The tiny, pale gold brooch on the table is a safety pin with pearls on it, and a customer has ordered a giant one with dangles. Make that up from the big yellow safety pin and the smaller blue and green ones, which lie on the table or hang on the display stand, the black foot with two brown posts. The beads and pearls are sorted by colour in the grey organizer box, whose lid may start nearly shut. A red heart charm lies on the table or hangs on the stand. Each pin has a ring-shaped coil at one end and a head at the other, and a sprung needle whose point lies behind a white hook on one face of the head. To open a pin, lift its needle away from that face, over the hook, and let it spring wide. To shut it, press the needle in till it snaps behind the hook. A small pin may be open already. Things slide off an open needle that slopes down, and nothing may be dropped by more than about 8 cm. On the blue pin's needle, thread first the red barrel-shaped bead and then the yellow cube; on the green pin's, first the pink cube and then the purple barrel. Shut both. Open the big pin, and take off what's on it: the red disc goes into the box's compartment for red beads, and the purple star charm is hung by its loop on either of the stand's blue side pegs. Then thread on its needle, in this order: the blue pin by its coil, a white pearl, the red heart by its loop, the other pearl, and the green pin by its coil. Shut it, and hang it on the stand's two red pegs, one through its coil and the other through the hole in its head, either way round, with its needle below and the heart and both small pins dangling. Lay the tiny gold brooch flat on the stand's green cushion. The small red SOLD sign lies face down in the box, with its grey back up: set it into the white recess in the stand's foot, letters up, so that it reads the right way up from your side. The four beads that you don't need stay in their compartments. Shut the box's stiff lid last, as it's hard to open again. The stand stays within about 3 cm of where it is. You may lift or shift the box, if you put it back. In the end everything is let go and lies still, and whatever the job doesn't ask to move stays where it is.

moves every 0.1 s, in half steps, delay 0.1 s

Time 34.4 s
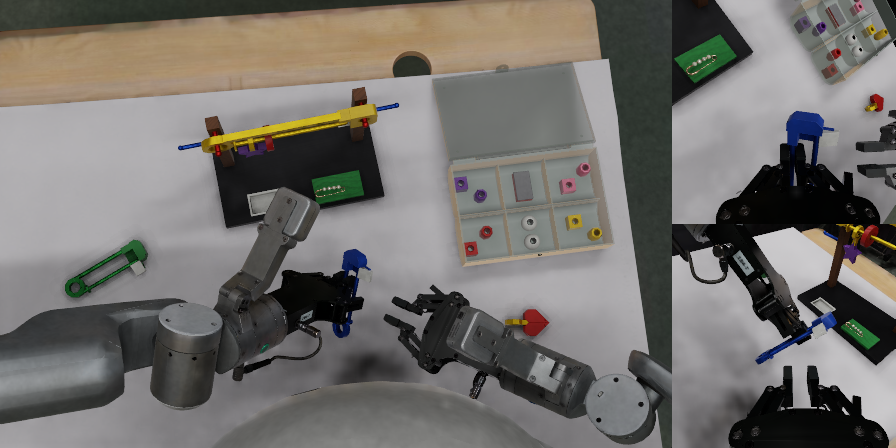C580 R516761272418539542545499589014e623696200 L504767282558572538580459456005e393692243

R523514494478522518500 L514494499511484493496
R513516495478522518500 L516492500513484493496
R504518498476522520500 L514494497511486495496
R498518498478520518500 L514494497509488495496
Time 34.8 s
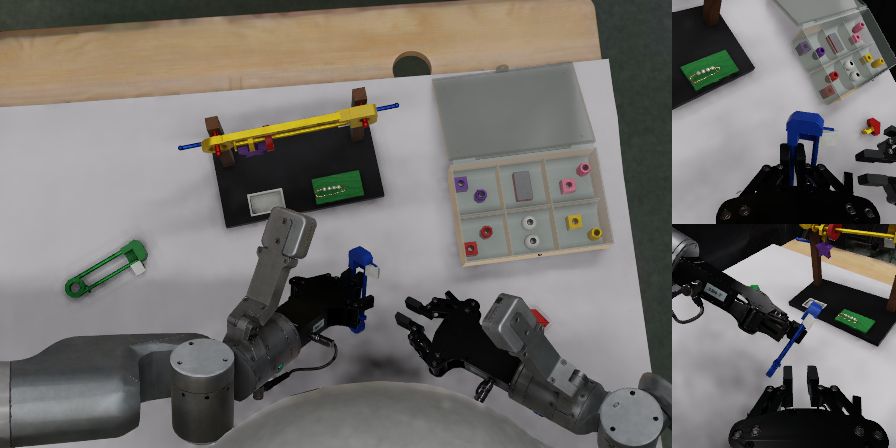C580 R518760273419533549557520580014e622696195 L507765283555566551583459462005e395697242

R494518495480518516500 L512492501511486493496
R497518494485514513500 L510494501509490495496
R497518494485514513500 L508498499506490497496
R497518494482514514500 L508494505509488495496
